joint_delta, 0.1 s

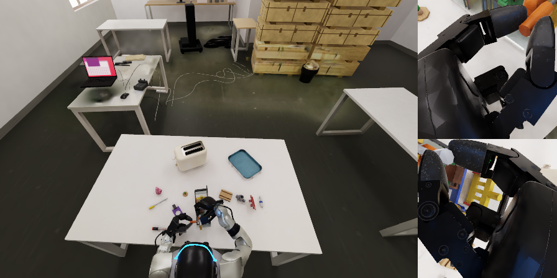R joints -26 -30 32 -23 -24 22 49, 239 7 111, -35 32 -88, 61 79 4, 10, tips 6 77 128, 5 95 124, -40 44 61. L joints 31 11 -6 -43 -11 38 -8, 208 56 90, 15 -99 -1, -97 -15 19, 11, tips -1 -78 128, -1 -93 130, -41 -42 56. Camera -64 -54 1088, 67 3 -74, 4 -100 0

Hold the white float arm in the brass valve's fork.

R500500500500500500500490i500500500 L492496486497509510508489i500500500
